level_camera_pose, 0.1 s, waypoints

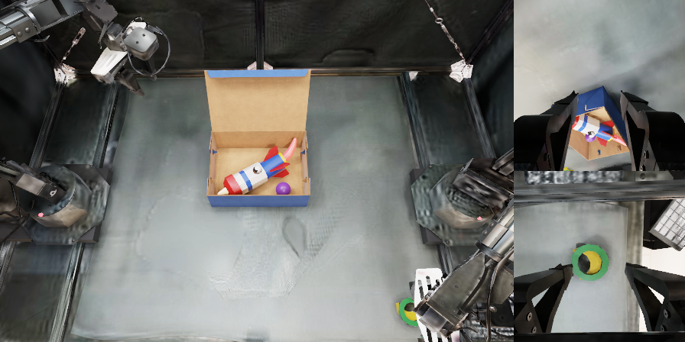R 316 763 40, 25 97 -2, -4 -1 -100, 60. L -264 626 523, 31 94 -14, 44 0 90, 42. Camera 828, -2 90 43, 100 2 0
R579691260525597498496499400060 L434656381531594486544500590042

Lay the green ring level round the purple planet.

R579694262525597499495500400061 L434657381531594485545499589041
